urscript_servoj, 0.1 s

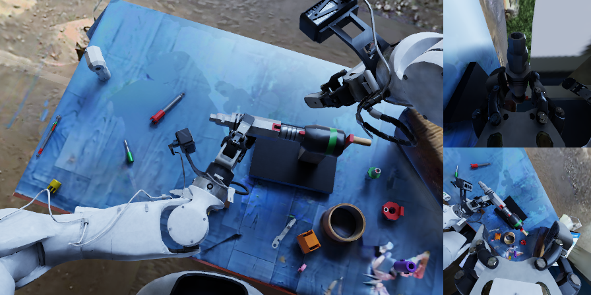R joints 42 -51 -18 -85 17 -3 68, 535 -148 360, 41 28 -87, 72 -69 11, 119. L joints 37 -68 -3 -92 -46 -14 55, 518 -20 150, 95 -31 -1, 1 0 100, 44. Camera 232 -15 857, 30 5 -95, 17 -98 0
servoj([0.7273, -0.8864, -0.3150, -1.4882, 0.3017, -0.0492, 1.1954]) # right
rq_move(2) # right
servoj([0.6523, -1.1841, -0.0510, -1.6112, -0.8053, -0.2408, 0.9584]) # left
rq_move(161) # left

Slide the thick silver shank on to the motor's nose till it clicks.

rq_move(0) # right
servoj([0.6482, -1.2162, -0.0496, -1.5907, -0.8008, -0.2337, 0.9647]) # left
rq_move(255) # left
